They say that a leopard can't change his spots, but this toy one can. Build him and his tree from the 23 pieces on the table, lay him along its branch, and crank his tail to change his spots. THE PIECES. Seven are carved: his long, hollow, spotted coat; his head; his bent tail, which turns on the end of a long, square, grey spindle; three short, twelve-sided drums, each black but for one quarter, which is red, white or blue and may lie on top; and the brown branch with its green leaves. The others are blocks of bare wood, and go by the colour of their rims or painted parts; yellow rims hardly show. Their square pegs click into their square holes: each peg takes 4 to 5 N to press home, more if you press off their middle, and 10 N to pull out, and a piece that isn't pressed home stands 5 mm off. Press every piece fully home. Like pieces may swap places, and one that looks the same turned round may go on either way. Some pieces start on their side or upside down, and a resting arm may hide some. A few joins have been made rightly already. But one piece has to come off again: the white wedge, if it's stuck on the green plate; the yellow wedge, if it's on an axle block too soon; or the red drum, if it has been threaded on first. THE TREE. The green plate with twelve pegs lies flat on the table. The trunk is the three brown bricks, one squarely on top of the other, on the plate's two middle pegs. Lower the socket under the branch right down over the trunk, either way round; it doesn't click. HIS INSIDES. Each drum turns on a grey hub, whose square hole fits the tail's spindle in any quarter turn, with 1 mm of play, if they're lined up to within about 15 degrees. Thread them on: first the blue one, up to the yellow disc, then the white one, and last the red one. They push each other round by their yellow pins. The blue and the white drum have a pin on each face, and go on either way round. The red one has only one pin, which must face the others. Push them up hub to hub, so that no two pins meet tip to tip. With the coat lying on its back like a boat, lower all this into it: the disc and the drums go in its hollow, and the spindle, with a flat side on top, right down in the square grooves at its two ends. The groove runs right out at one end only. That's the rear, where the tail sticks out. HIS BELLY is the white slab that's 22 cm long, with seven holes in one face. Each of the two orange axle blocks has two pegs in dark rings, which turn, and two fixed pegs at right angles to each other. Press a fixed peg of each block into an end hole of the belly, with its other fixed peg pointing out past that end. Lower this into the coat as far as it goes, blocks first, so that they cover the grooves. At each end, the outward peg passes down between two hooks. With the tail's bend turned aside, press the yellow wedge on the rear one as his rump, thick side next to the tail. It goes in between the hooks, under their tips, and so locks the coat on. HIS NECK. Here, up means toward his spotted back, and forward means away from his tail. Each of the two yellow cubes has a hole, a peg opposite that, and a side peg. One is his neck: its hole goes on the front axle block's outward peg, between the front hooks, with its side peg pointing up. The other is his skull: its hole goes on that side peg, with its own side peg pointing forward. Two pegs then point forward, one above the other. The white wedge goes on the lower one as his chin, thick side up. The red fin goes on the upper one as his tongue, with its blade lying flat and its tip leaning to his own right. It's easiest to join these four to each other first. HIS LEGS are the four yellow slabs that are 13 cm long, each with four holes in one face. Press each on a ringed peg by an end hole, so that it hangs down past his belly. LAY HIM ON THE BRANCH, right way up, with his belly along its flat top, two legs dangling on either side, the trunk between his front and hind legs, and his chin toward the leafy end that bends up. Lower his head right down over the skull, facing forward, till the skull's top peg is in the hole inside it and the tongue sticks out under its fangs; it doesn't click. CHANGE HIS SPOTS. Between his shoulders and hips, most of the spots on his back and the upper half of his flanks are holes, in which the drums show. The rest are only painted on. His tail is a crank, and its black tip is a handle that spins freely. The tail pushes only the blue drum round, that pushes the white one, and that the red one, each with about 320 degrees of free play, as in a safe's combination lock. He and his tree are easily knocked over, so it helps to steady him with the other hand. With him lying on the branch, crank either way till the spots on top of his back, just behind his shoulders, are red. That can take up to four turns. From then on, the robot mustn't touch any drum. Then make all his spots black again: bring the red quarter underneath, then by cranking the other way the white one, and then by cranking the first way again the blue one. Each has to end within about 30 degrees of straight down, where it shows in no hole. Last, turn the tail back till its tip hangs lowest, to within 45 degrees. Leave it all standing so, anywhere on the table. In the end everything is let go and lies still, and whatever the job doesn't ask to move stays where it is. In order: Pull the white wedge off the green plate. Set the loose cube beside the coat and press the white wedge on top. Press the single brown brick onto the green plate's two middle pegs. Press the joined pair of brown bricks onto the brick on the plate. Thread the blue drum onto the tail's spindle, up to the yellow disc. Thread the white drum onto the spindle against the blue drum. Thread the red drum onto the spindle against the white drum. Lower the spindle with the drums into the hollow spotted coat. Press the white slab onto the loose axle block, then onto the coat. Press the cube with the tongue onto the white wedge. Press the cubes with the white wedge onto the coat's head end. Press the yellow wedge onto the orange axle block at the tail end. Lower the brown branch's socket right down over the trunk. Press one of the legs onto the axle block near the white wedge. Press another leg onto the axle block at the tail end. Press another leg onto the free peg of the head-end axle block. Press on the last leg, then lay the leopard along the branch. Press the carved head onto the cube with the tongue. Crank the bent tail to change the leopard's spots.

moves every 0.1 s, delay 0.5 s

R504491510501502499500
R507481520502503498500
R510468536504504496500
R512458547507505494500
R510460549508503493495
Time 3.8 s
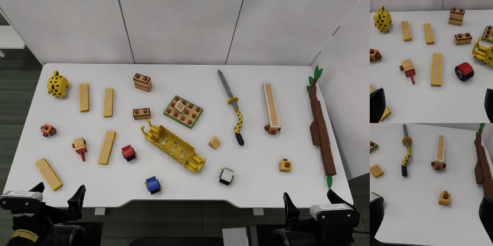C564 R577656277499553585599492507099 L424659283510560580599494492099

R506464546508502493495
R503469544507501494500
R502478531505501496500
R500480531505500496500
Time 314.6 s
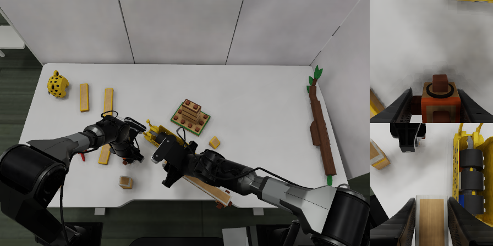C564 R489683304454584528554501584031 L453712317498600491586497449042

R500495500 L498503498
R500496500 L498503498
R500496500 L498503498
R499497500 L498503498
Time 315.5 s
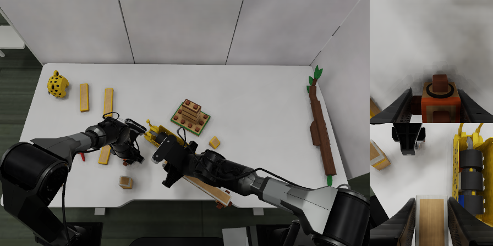C564 R489682304454584528555501584031 L452714317497600491586497449042

R499497500
hold
hold
hold
hold
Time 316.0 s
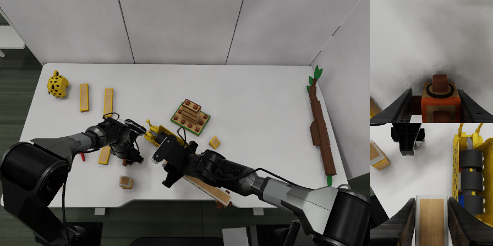C564 R489682304454584529554501584031 L452714317497600491586498448042

L500502500
L500503500
L500504500
L500503500
L500502500500500500521
L500501500500500500521
L500500500500500500518
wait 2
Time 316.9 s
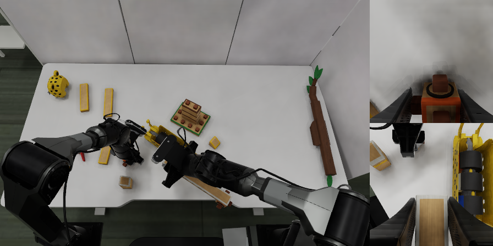C564 R489682304454584529554501584031 L452715317497600491585498448042

hold
hold
L499485499499500501500
L498470497
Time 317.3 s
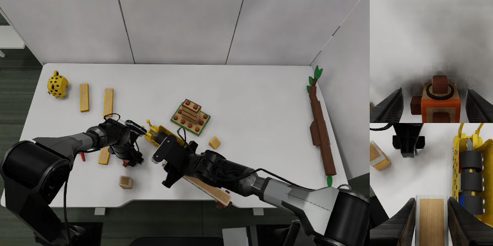C564 R489682304454584529554501584031 L452715317497600491585498448062

L499470498498500501500
L496471503499493500500
L492474506499487499500
L488477509500480498500
L486481511501476497500
L486485512501474497495
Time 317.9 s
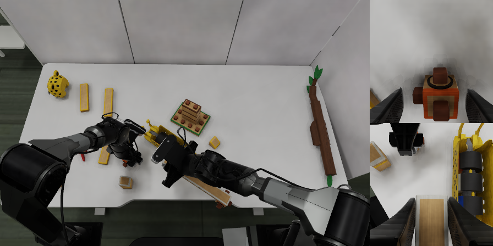C564 R488681304454584529554501584031 L451712316496599490585498448062

L486487513502474496495
R488502505499499500490 L485486513502474496495
R475503510 L485485512502474496500
R465507512 L487486511501476496500
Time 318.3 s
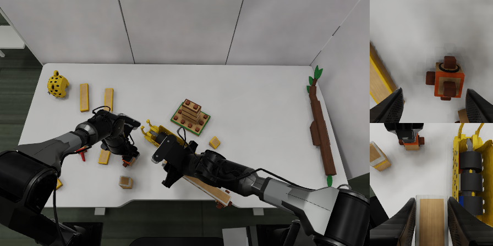C564 R488681304454584529554501584031 L448705317497599488591498458062

R462514512497499498490 L489487510501479496500
R463517511496500498490 L490488509501481497500
R464520510496500498490 L490489509502482497494
R464522509496500498490 L490490508502482497494
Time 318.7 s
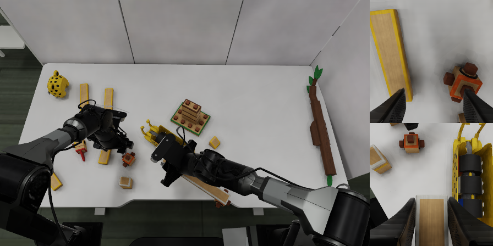C564 R488681305453583529554501584031 L443703320501599489598496480057

R463524508496501498490 L490490509502482497500
R475519504497501498490 L494491507501487497500
R477521503497501498490 L493491507501486497500
R474524504497500498490 L491491507501485497500
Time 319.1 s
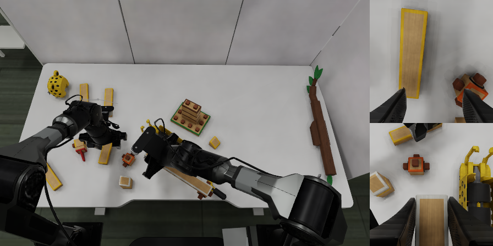C564 R473682311452583529553501585031 L438700323506599490600494505054

R470527506497500498490 L490491508501483497500
R476533504498500497490 L487491508501480496500
R484537501498500498490 L485491509501477496500
R493535500498501498490 L482492508501475496493
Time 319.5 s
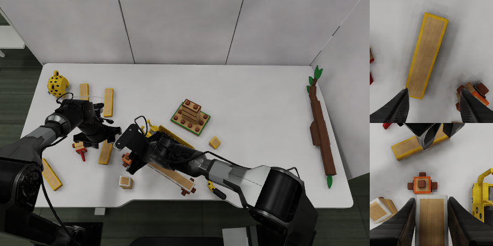C564 R462687314452584527553503585031 L435699325509599492598492521050

R497529500 L482492508501474496493
R498517501 L482492507500474496495
R499510501 L481493508500474495500
R500507500 L481494507499474495500
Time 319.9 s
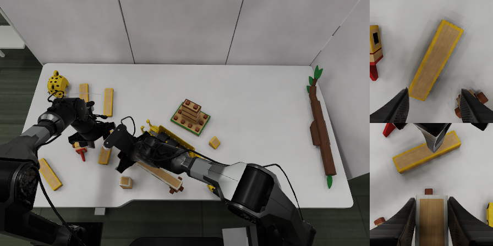C564 R452695316453584526553504585031 L431699326513599494592491537050

R501507500 L481495505499474495500
R501507499 L481497504498474495495
R501507500 L481499503498475495495
R501507500 L481500502497475495495
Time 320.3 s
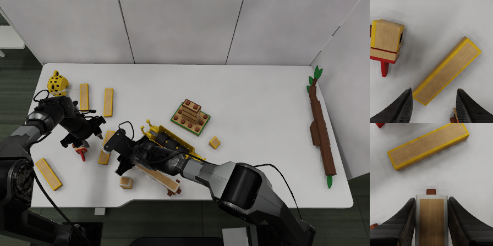C564 R451702316454585525554504584031 L425698327517599497579489561043

R501507500 L481500502497475495500
R501507499 L481501501497475495500
R501507500 L481501501497474494500
R501506500 L481502500496475494495
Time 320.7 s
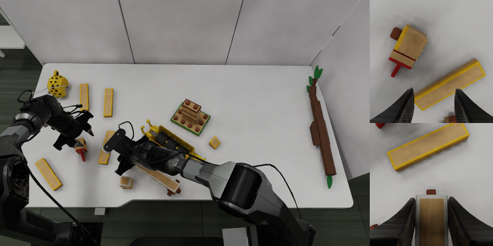C564 R451702316453585525554504584031 L418697328521598501559487580039

R501505500 L481502500496475494495
R501505499 L482502499496475494495
R501505499 L482502499496475494500
R501504499 L482502499497475494500
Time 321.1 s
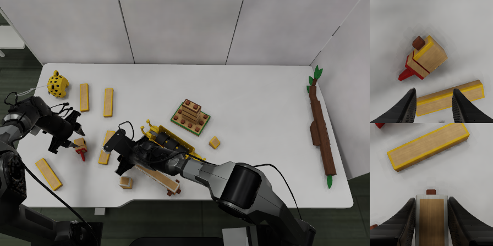C564 R451702316454585525554504584031 L411699328524597503535488593035

R502504500 L483502499497477494500
R502504500 L488500500498482496500
R502504500 L490500500498485496500
R501504499 L491499500499487496500
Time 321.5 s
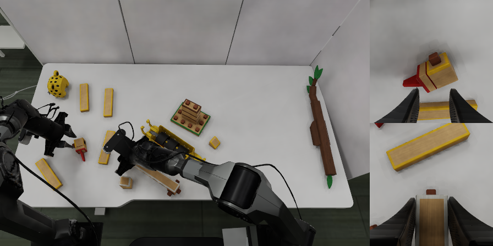C564 R451703316454585525554504584031 L405701327528596505509492599029

R501504499 L491499500499487496500
R502504499 L491499501499488497500
R502504499 L492499501498488497500
R501504499 L492499501499488497500
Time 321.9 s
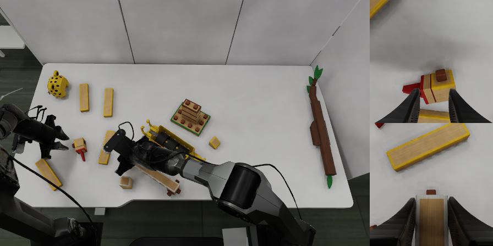C564 R451703316453585525554504584031 L400702325530595508487496599028

R501504499 L493499501499490497500
R502504499 L496498502500493497500
R502504500 L498498502500496498500
R502504500 L499497503500497498500
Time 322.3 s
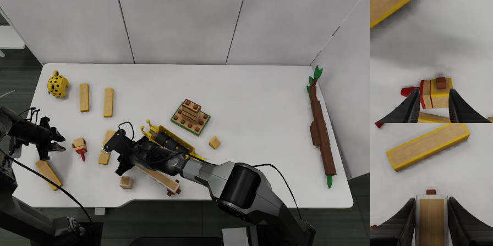C564 R451703316453585525554504584031 L397703325531594510476498597028

R502504499 L500496503
R501504499 L500496503
R501504499 L500497503
R502504499 L500497503
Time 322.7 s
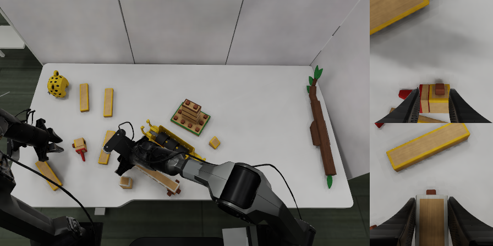C564 R451703316453585525554504584031 L395704324532594511467500594028

R502504500 L500497503
R502504499 L500497503
R502504499 L500497503
R501504499 L500497502
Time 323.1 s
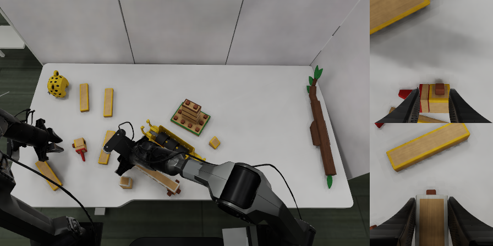C564 R451703316453585525554504584031 L395703324532594511467500594028

R502504499 L499498501
R502504499
R502504500
R502504499
R502504499
R501504499
R501504499
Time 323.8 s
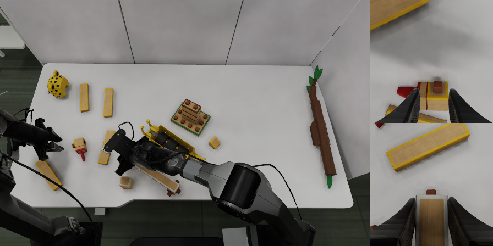C564 R451703316453585525554504584031 L395703325533594512465500594028

R502504499
R502504500
R502504500
R502503500
R501503499
R501504499
R501504499
R501504499
R501504499
R501505499
R501507499
R501507499
R502508499
R502507499
R502507499
R502506499
R502505499
R502505499
R502505499
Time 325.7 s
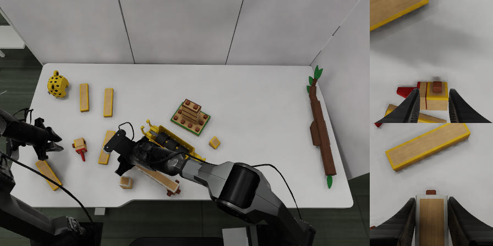C564 R451704316453585525554504584031 L395703325533594512465500594028

R501504499
R501502499
hold
hold
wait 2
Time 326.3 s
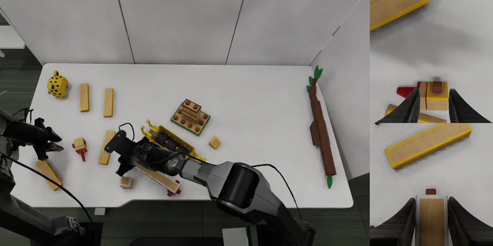C564 R451705316454585525554504584031 L395703325533594512465500594028

R500502500
R500503500
R500503500
R500503500
R500503500
R500503500
R500503500
R500504500
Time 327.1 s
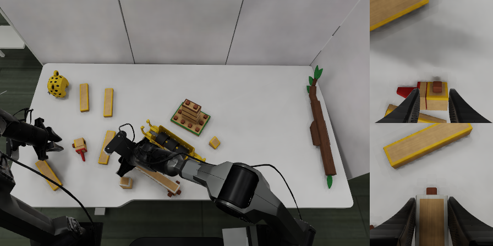C564 R451705316454585525554504584031 L395703325533594512465500594028

R504513498499500498490
R508521496498500495490
R512531494496500493490
R516540492495500490490
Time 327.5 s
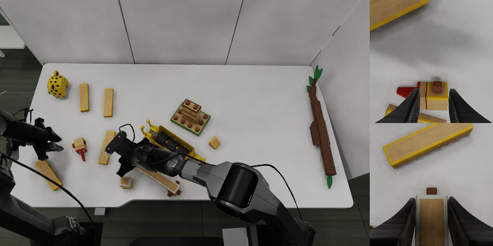C564 R451706316454585525554504584031 L395703325533594512465500594028

R519546491494500489490
R522551489493501487490
R525556487493501486490
R528561486492501484490
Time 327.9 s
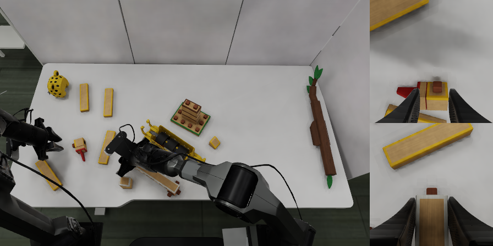C564 R451706316453585525554504584031 L395703325533594512465500594028

R527560486492501484490
R527560486492501485490
R527559487492501485490
R527559487492501485490
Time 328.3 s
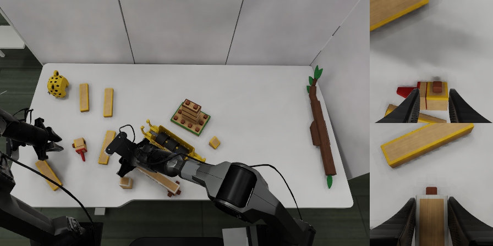C564 R451707316454585525553504584031 L395703325533594512465500594028

R523550489493501488490
R518540491494500490490
R514532492495500492490
R510523494496500495490
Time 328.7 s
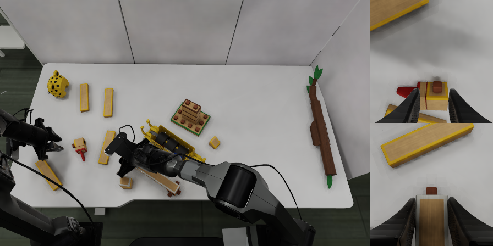C564 R451707316454585526553503584031 L395703325533594512465500594028

R503508497498500499490
R495494500500500503490
R493490500501500504490
R491485502501500505490
R492486502501500505490
R493487502501500505490
R493487502501500505490
R493488502501500504490
R494489502501500504490
R495489502501500503490
R494489501501500503490
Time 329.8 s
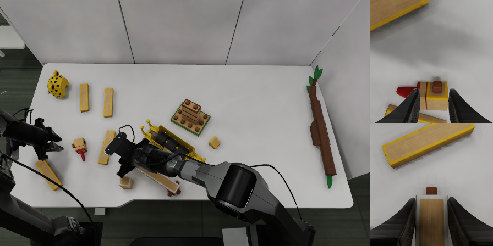C564 R451707316453585526553504585031 L395703325533594512465500594028

R494489501501500503490
R495489502501501503490
R495489502501500503490
R495489503501501503490
R495489502501500503490
R495489502501500503490
R495489502501500503490
R495489502501500503490
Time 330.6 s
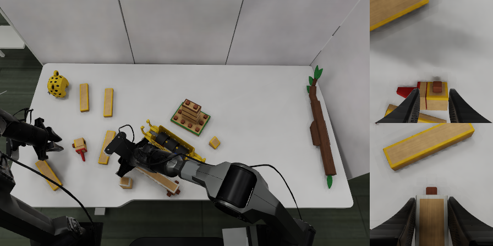C564 R450707316453584526553504585031 L395703325533594512465500594028

R495489502501500503490
R495489502501500503490
R495490502500500503490
R497492501
R498495500
R499498500
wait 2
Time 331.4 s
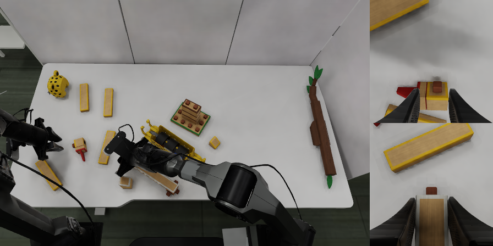C564 R450706317452583526553504585031 L395703325533594512465500594028

R500486499 L506509503502500499500
R500473499 L511517506503501499500
R504462503 L512522506503501499500
R508457506500501499490 L511523504
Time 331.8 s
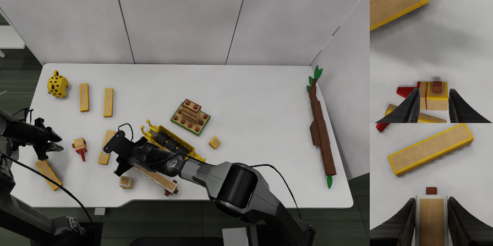C564 R449704317450583526553505585031 L395703325533594512465500594028

R511461508 L509520503
R517466515499502497490 L508516501
R522470520499502496490 L506513500
R525472523499503496490 L505511500
R529477526499503497490 L505511499
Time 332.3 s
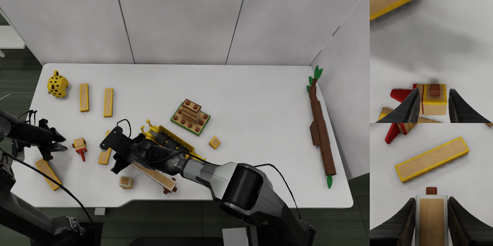C564 R448695317449582527553505585031 L397707326534593514464499593028

R531481528499503497490 L505510499
R532485528499502497490 L505510499
R533494529498502496490 L504507499
R531500526498502497490 L503505498
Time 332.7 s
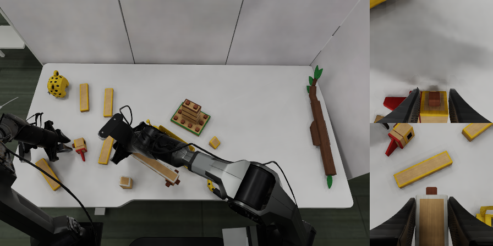C564 R452683322450582528554504584031 L399711327535593515464499593028

R527504523499502497490 L502504498
R520505516 L502503498
R515511509 L502503498
R511516504 L502503498
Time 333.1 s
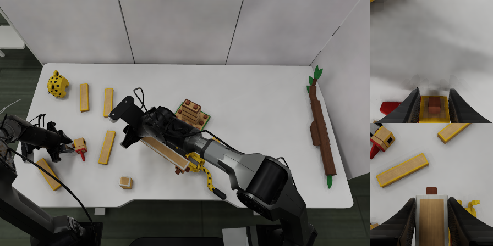C564 R460676331452583529557504582031 L400714327535593515464498593028

R508518503 L502503498
R506515504 L503503498
R505513504 L502502499
R505513503 L502501499
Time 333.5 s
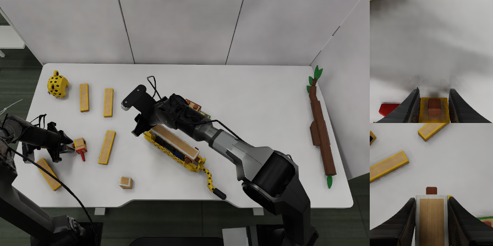C564 R468676338454583531558503581031 L400714327535593515464498593028

R504516502
R504517501
R503517501
R504515501498501498490
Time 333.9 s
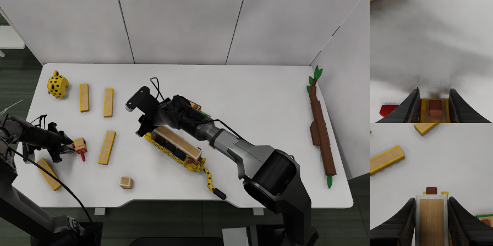C564 R469679339454584530558503581031 L400715327534593515464498593028

R504513500498501498490
R504511500
R504510500
R504510501
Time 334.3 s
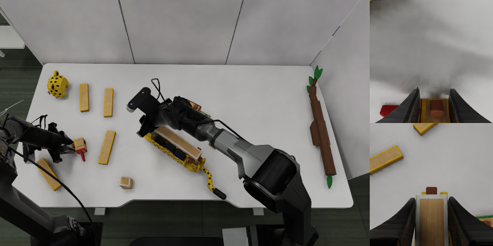C564 R470681340453583531558503581031 L400715327534593515464498593028

R504510500
R504510501
R504510501
R504510500
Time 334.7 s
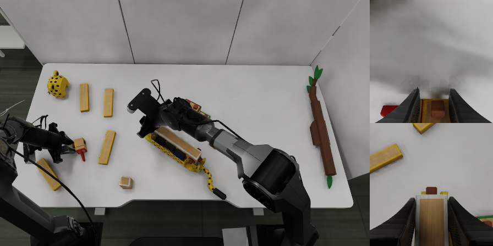C564 R470682340454583530558503581031 L400715327534593515465498594028

R504510500
R504510500
R504509501
R503509501
R503508501
R503507501
R503506501
R503506501
R503506501
R503506501
R503505500
R502504500
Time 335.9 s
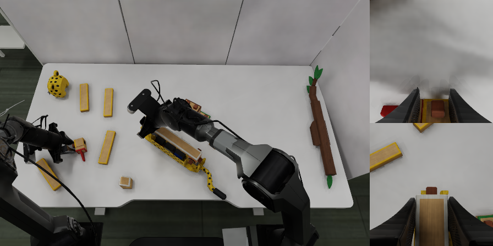C564 R470683340454584530558503581031 L400715327534593515465498594028

R501502499
R501502499
hold
hold
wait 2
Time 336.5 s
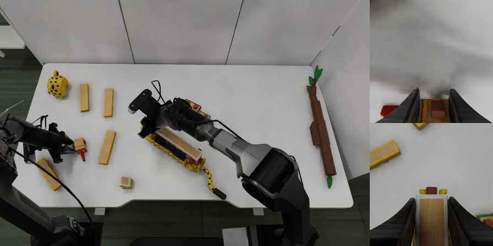C564 R470684340455584530558503581031 L400715327534593515465498594028

R500502501
R500502502499500499490
R500504502
R499504502
R499504501
R499504501
R499505501
R499506501
R499507501
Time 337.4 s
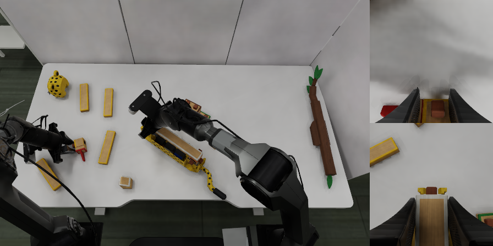C564 R471686340456585529559503581031 L400715327534593515465498594028

R499507501
R499507500
R499507500
R498508500
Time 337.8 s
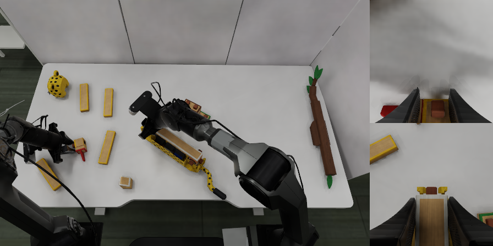C564 R471688340456585529559503581031 L400715327534593515465498594028

R498508501
R498506500
R499506500
R499507500
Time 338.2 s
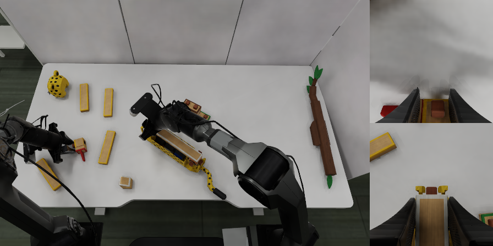C564 R471690340456585529559503581031 L400715327534593515465498594028

R498506500
R498507500
R499507500
R499505500
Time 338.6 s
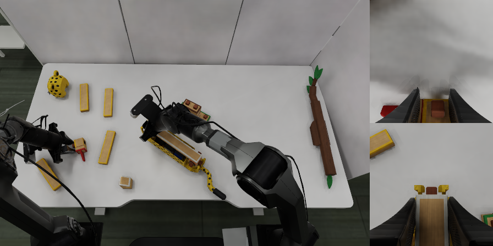C564 R471692340456585529559503581031 L400715327534593515465498594028

R499505500
R498505500
R498505500
R499505500
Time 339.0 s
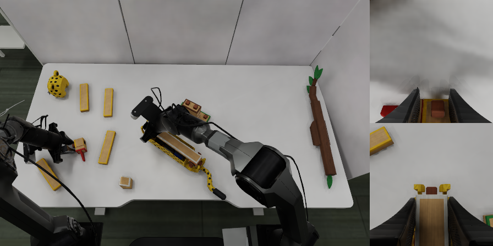C564 R471694340456585529559503581031 L400715327534593515465498594028

R499504500
R499504500
R499503500
R499503500
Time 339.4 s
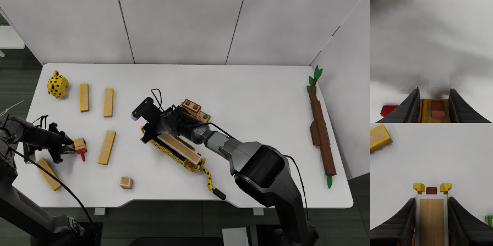C564 R471696340456585529559503581031 L400715327534593515465498594028

R499504499
R499505499
R499505499
R500500500
